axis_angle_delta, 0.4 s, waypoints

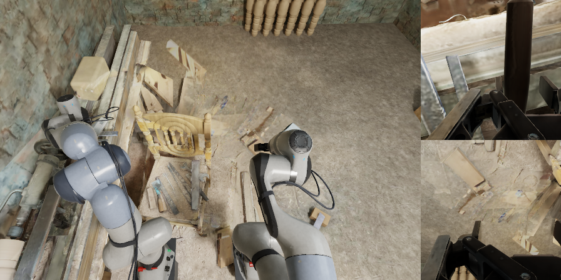R 350 -298 505, 48 -1 -88, 2 100 0, 88. L 502 582 307, -13 2 -99, -97 18 13, 50. Camera -175 -18 1357, 56 -2 -83, -4 -100 0

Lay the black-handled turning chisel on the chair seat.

left position: 0.2 0.3 -1.2; rotation: 0.08 0.80 0.59 0.3; gripper: 5.0
